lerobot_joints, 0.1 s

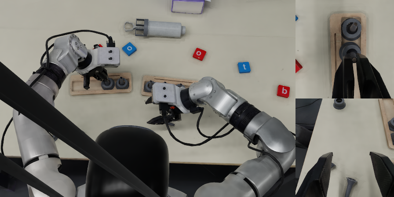R joints -72 -58 74 0 50 10 50, 269 -13 88, -11 78 -61, 99 14 0, 50. L joints -89 42 -96 49 -48 8 -66, 376 118 54, 3 -43 -90, -99 -10 1, 6. Camera -77 -31 955, 40 3 -91, 7 -100 0
{"right_j1.pos": -71.9, "right_j2.pos": -57.9, "right_j3.pos": 74.2, "right_j4.pos": 0.4, "right_j5.pos": 50.5, "right_j6.pos": 9.7, "right_j7.pos": 49.8, "right_grip.pos": 60, "left_j1.pos": -88.6, "left_j2.pos": 41.9, "left_j3.pos": -96.5, "left_j4.pos": 49.3, "left_j5.pos": -47.7, "left_j6.pos": 8.3, "left_j7.pos": -65.8, "left_grip.pos": 7}

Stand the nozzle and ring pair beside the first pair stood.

{"right_j1.pos": -71.9, "right_j2.pos": -57.9, "right_j3.pos": 74.2, "right_j4.pos": 0.4, "right_j5.pos": 50.5, "right_j6.pos": 9.7, "right_j7.pos": 49.8, "right_grip.pos": 60, "left_j1.pos": -88.1, "left_j2.pos": 42.9, "left_j3.pos": -96.4, "left_j4.pos": 46.2, "left_j5.pos": -48.0, "left_j6.pos": 9.5, "left_j7.pos": -63.9, "left_grip.pos": 0}
